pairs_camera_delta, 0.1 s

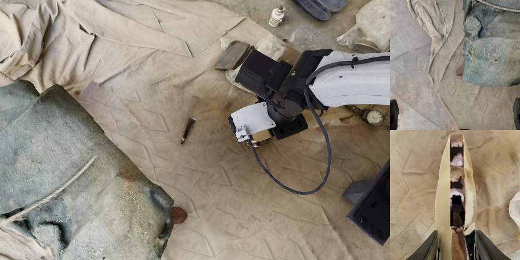R 166 -19 748, 1 22 98, -38 -90 21, 31. L -176 276 340, -35 -8 93, 64 -75 17, 98. Camera 888, 0 -23 -97

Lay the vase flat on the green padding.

R: position x=+1 y=-7 z=-44 rotation rx=-0.6 ry=+0.2 rz=+1.0 grip=-31
